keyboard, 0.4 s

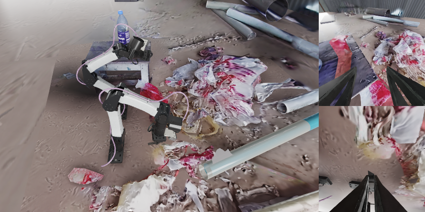R -20 955 766, -16 99 7, 13 9 -99, 11. L -84 702 1295, 46 40 79, 86 1 -51, 62. Camera 1075, 0 67 74, 100 1 0

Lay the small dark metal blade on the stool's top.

R> d31 r18 w37 i2 e6 l1 x6 L> d30 f19 s32 i2 e11
